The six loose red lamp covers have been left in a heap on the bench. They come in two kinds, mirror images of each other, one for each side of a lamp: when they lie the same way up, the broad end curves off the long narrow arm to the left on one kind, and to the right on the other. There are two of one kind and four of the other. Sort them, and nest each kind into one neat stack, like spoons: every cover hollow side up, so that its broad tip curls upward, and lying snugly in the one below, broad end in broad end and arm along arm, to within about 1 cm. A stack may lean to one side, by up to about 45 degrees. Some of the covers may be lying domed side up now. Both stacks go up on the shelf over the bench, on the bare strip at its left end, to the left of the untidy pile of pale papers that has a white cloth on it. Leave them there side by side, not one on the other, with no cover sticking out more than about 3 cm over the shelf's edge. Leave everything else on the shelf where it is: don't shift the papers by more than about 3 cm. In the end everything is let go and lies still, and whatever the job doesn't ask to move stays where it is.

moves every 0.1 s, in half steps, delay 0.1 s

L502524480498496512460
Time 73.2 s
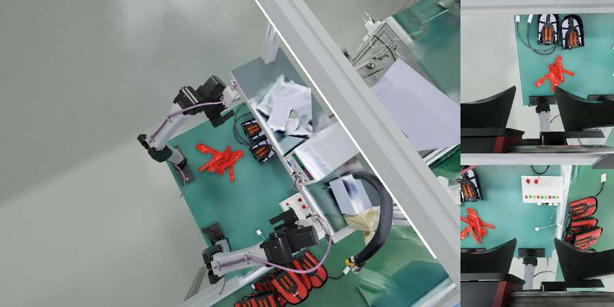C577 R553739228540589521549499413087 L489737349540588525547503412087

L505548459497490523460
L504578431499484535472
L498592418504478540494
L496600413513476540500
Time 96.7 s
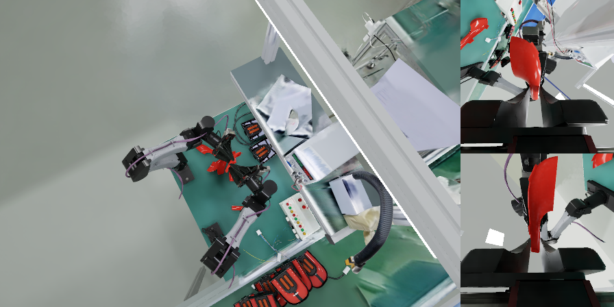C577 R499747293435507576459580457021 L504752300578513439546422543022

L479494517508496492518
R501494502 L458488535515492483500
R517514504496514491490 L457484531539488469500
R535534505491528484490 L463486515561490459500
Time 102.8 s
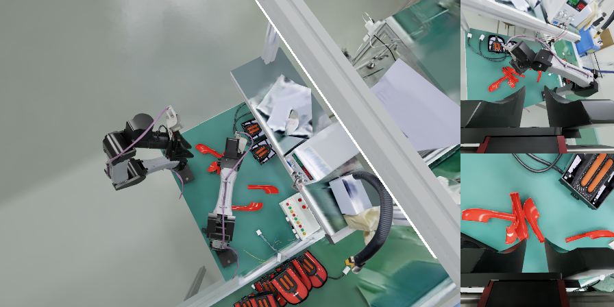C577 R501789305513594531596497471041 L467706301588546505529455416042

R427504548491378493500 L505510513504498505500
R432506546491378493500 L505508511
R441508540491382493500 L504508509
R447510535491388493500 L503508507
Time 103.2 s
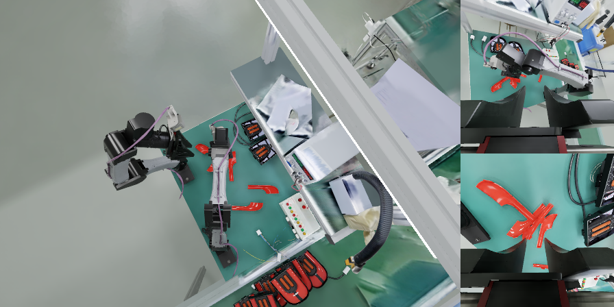C577 R491787314499596529595492530041 L467706302588547507529457415042

R455516527491400495500 L502508506
R460520523492410497500 L502506504
R466534516493424499500 L502504504
R470546512494434500500
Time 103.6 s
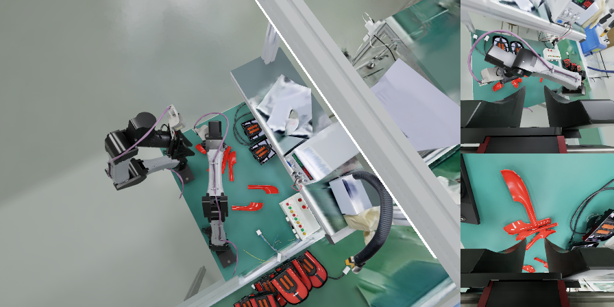C577 R486788319491597522570491571041 L467707303587549508531458415042

R478540505494456502500
R482528499493472505500
R486516497496486506500 L499496498
R485512495496492506500
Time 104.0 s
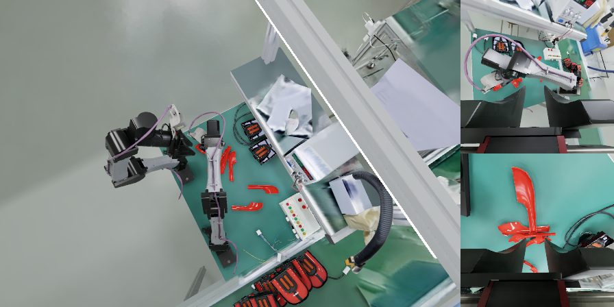C577 R484792322488597519553490584041 L468707303587549508532458415042

R486514493493494505500 L498498496
R486514493493496505500 L498498496
R489514494495496504500 L498498496
R491510495 L498498496
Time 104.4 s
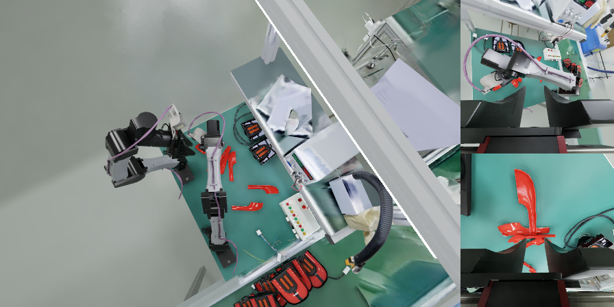C577 R483792322486597518551491585041 L468707303587549508532457415042

R496506495 L498498496
R498506494 L498498496
R500504496 L498498496
R500504496 L498498496
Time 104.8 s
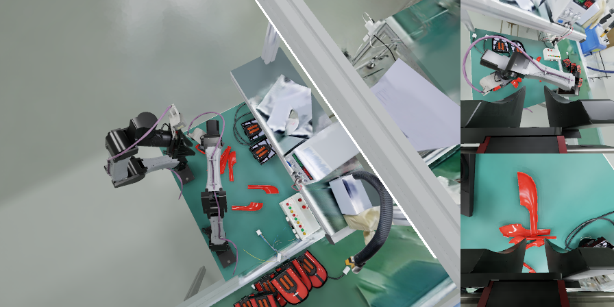C577 R482793322485597518551492586041 L468707303587549507531457415042

R501504497
R501504497
R501504497
R501504497
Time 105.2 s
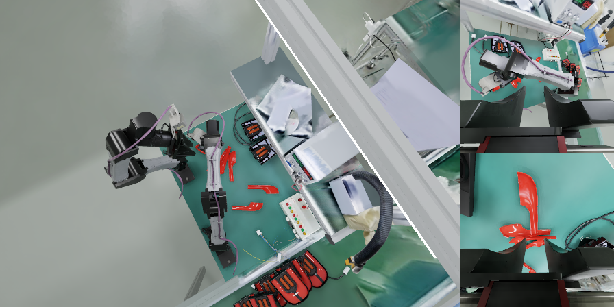C577 R482793322485597518551492586041 L468707303587548507531457415042

R501504497
R501504497
R501504497
hold
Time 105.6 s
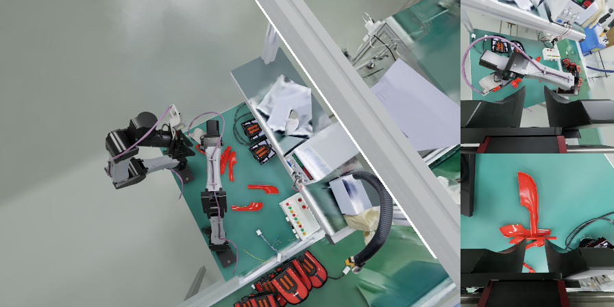C577 R482793322485597517551493586041 L468707303587549507531457415042

hold
hold
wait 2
R500524500
R498548501499498503500
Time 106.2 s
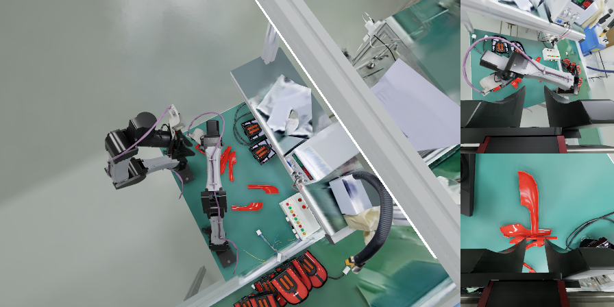C577 R482794321485597516551493586041 L468707303587548507531457415042

R496560502
R495558504
R497550503
R495544504
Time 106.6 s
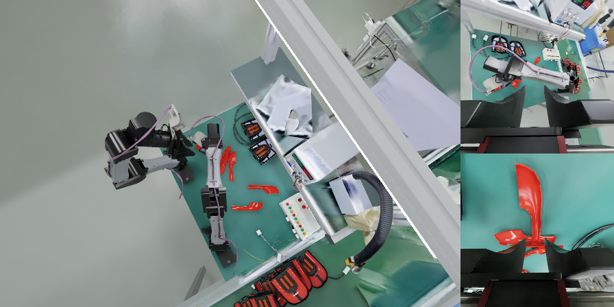C577 R482804320485598515550495586041 L468707303587548507531457415042

R495534504
R496528506
R496516506
R497506508
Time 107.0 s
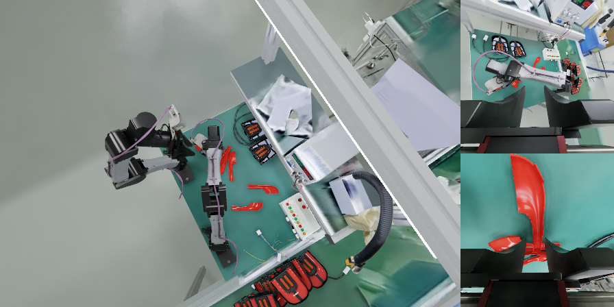C577 R482810320485598514550495586041 L468707303587548507531457415042

R497500508
R496498510
R496498510
R496496510
R496498506
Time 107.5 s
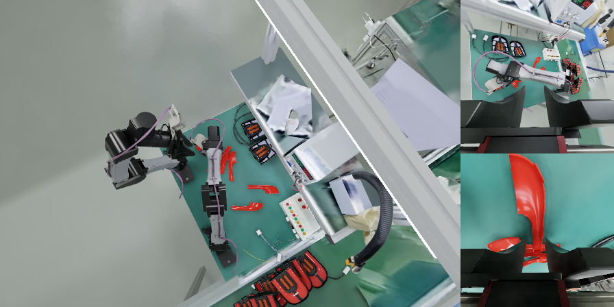C577 R482811320485598514550495586041 L468707303587548507531457415042

R498498505
hold
hold
hold
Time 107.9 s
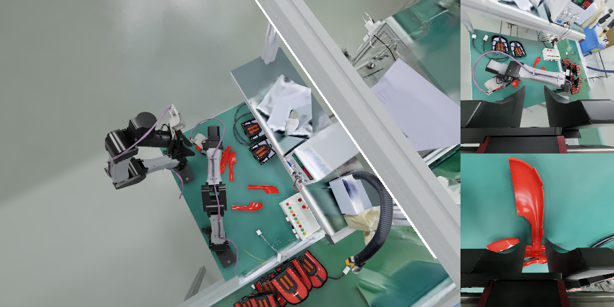C577 R482811321484597515550495586041 L468707303587548507531457415042

R500498500500500500460
R501498502500500500460
R501498502500500500479
R501498502500500500479
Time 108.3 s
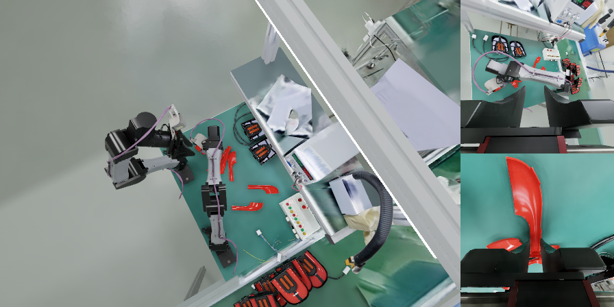C577 R482811321484597515550495587021 L468707303587548507531457415042

R501498502500500500479
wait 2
R501476502
R501452502
R506414500502514499490
R510386498504526498490
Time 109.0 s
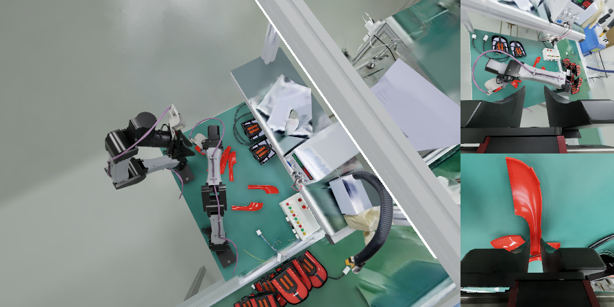C577 R482808319484598512550497587021 L468707303587548507531457415042

R524398484505558496490
R539414473506586493490
R548432454503606492490
R554448438501616491490
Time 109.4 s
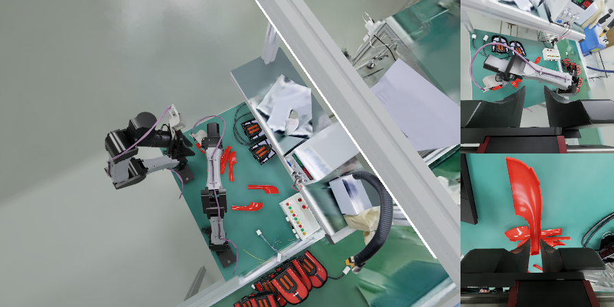C577 R483799315487598512569500573021 L468707303587548507531457415042

R559458434502622488490
R560462431502624488490
R561462429504624488490
R565462427505624485490
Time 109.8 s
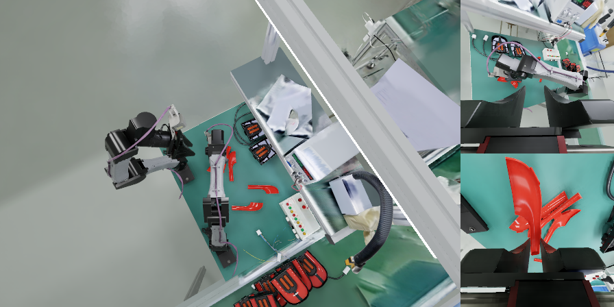C577 R488796303498599511596499527021 L468707303587548507531457415042

R567466422506624482490
R567468418505624481490
R568470413503624477490
R569472411504624474490
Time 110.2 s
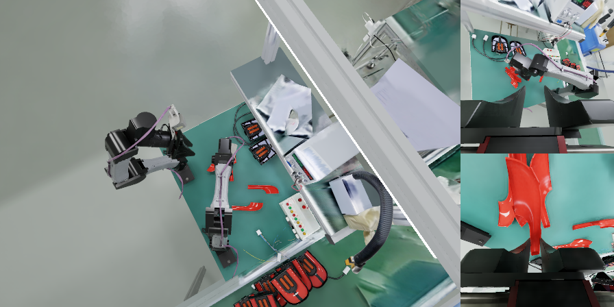C577 R495794290509599505595492470021 L468707303587548507531457415042

R569476411503620471490
R569476411504618468490
R565478417506610467490
R563480422505604465490
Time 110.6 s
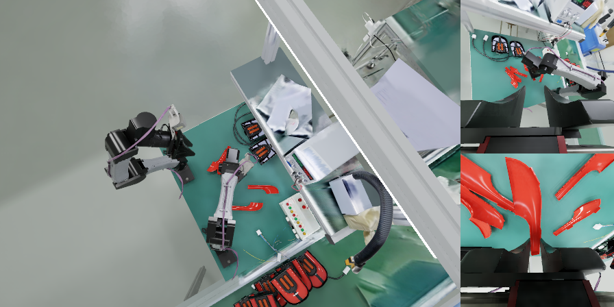C577 R502793276519598492564482425021 L468707303587548507531457415042

R559486428505592465490
R556494431505584465490
R551504435507568469490
R547510441507556471490
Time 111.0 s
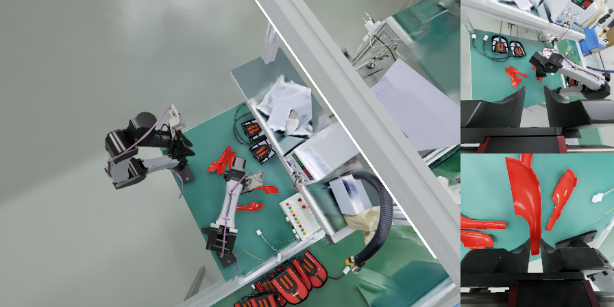C577 R507793265524595481524475406021 L468707303587548507531457415042

R538504460507538475490
R531496481507524480490
R525490492508514484490
R524488490506510484490
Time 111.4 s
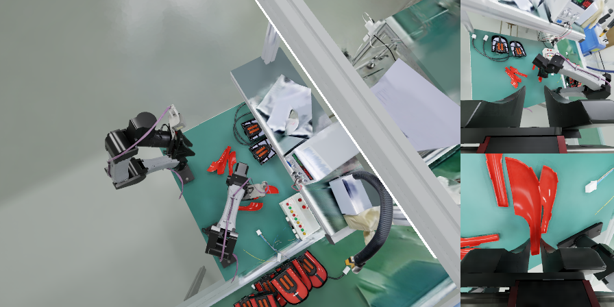C577 R509796260525594476507474404021 L468707303587548507531457415042

R523488488505508485490
R523486488505508487490
R518488492504506490490
R513494495503504492490
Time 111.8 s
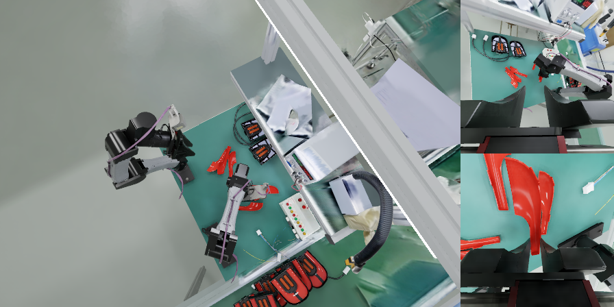C577 R511795259528593477503476403021 L468707303587548507531457415042

R506500498
hold
hold
hold
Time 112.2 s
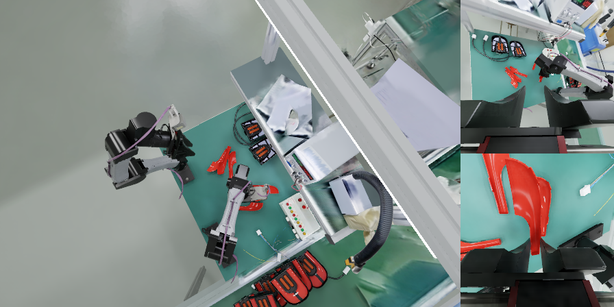C577 R512794259530593478501476403021 L468707303587548507531457415042

hold
R499516481
R500534463499502498490
R501542450
R501542452497500497490
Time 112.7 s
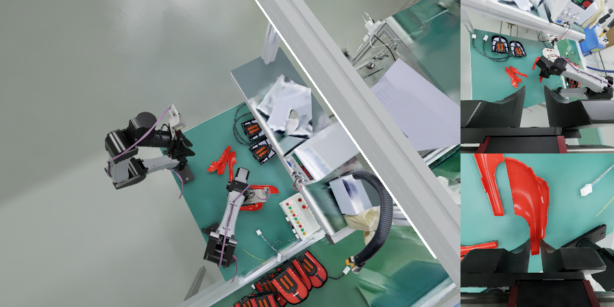C577 R512798255531593478500477403021 L468707303587548507531457415042

R502540462
R500538470
R500534480
R499528487
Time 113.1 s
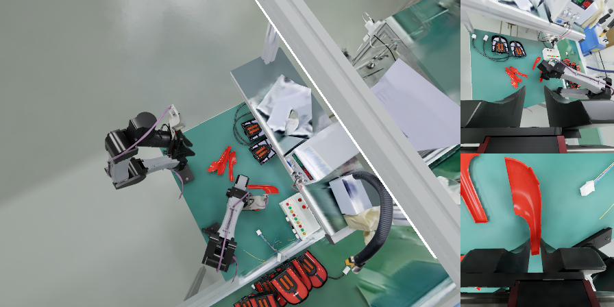C577 R512805250532592478497478403021 L468707303587548507531457415042

R500516494
R500510494
R500506496
R500504496
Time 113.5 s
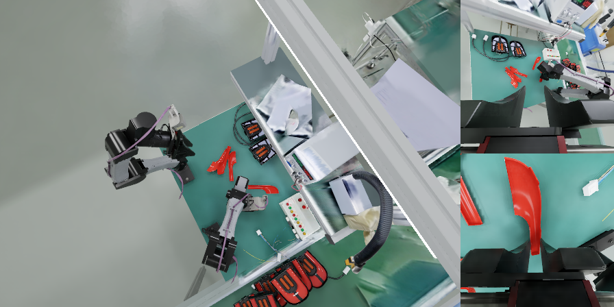C577 R512808249532592479498478402021 L468707303587548507531457415042

R500504496
R498504496
R498504496
R499504498
R499504498
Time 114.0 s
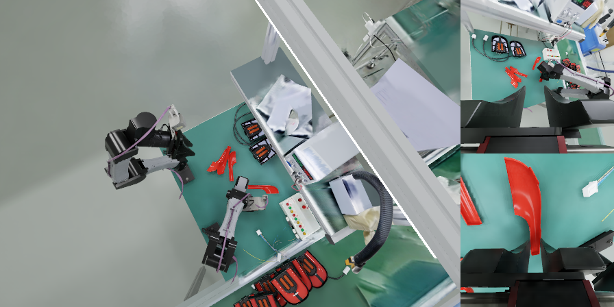C577 R513808249532592478499478403021 L468707303587548507531457415042

R499504498
hold
hold
hold
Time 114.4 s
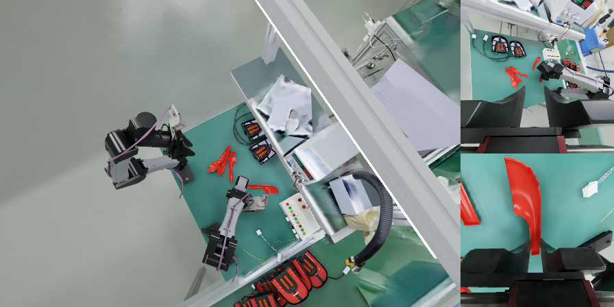C577 R512808248532592478500476403021 L468707303587548507531457415042

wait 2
R500500500501502497522 L511518506508514510500
R500500500501502497522 L522536510518528518500
R499478498500502500518 L535564516531550533500
R498458494 L546586522541562541500
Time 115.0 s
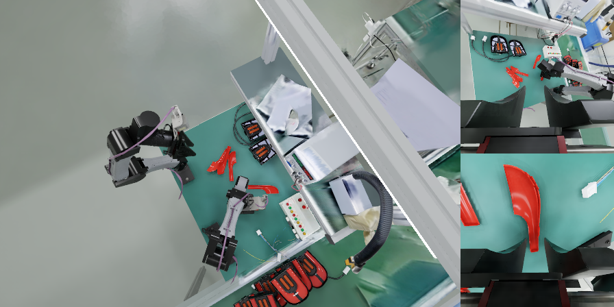C577 R513808248532592477500476403041 L469709303585552502525462411042

R501422491505504502500 L549602525551574544500
R506390498518506501500 L544610523555582542500
R507368480536512502500 L535612522558586536500
R502364458546514507500 L529612523559590532500
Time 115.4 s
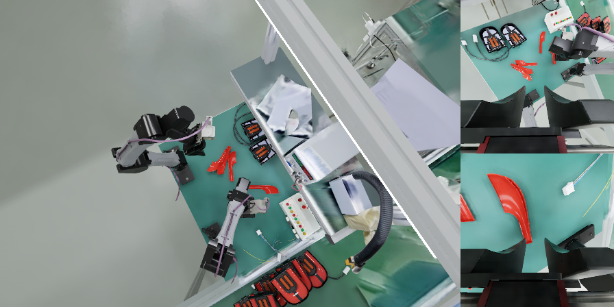C577 R513797243530592474497473404041 L478725305567573485496484401042

R497372445552516506500 L526616526558594530500
R494384448557514502500 L528618530557596528500
R488400455552512500500 L529620538554598530500
R484410461546510496500 L531620543552598532500
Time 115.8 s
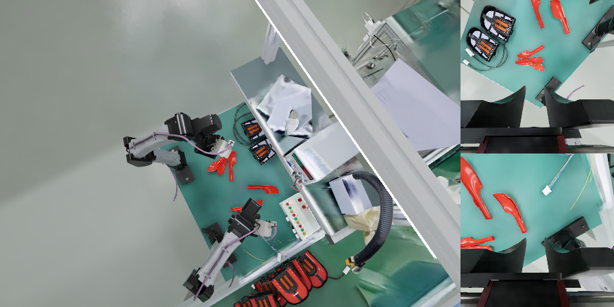C577 R514778231529596493481498402041 L483745308540589480453501412042

R480424474539506495500 L530612546548600532500
R480432478534504492500 L531608548544602533500
R482452494524498494500 L532602552539602536500
R485470506516492498500 L535596553533604538500
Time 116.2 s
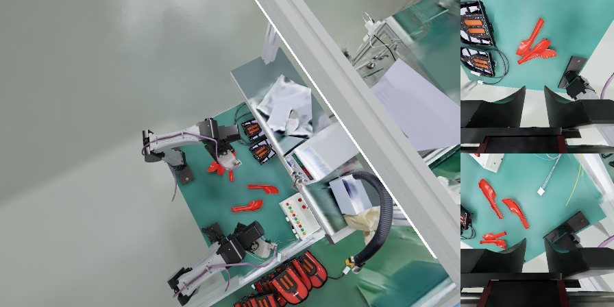C577 R513767223533594505471516406041 L487764314511599487417502444042

R488482512511492500500 L533586549525598539500
R489484511509494501500 L531578543519594540500
R490484508508494499500 L528572536513584536500
R490484508508494499500 L528568532509576533500
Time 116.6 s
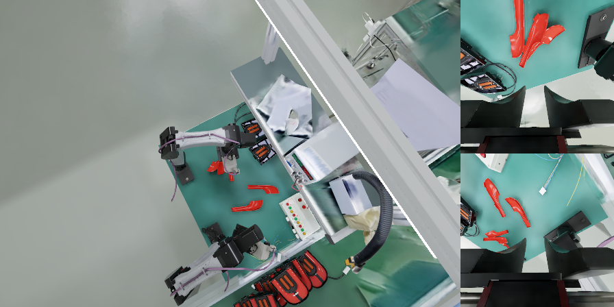C577 R512766223533594508472518406041 L492778321485599498402484486042

R494488507508496499500 L524564522506562526500
R495492504 L520564518504550520500
R497496503 L508542510502534514500
L498524505502522510500
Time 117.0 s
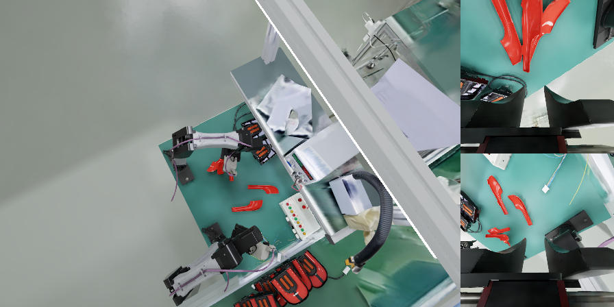C577 R511765224533593512474522406041 L497788325473596507405472513042

L498512501502514504500
L497508497502510504500
L494508496502508504500
L497508497501506502500
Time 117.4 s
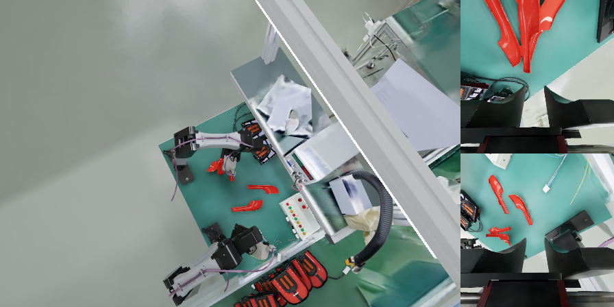C577 R511764224533593513474522406041 L497789326471595508406470518042

L497506497
hold
hold
hold
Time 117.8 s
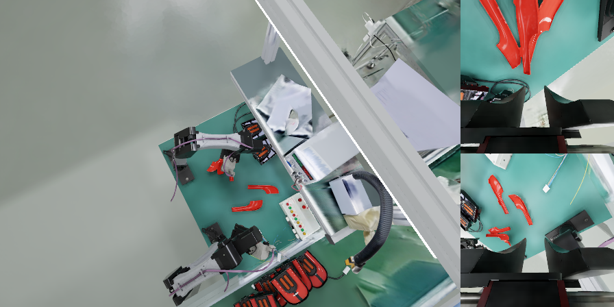C577 R511764224533593513474522406041 L496790325471595509407469520042

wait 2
L502522499499500503493
L502546499499502503493
L497560499498502505500
L495562498498502510500
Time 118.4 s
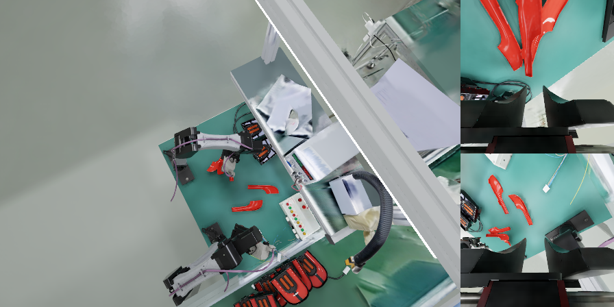C577 R511764224533593513474522406041 L497794325472595509407470520036

L495554498497500508500
L495550498498500505500
L495540498
L495534498
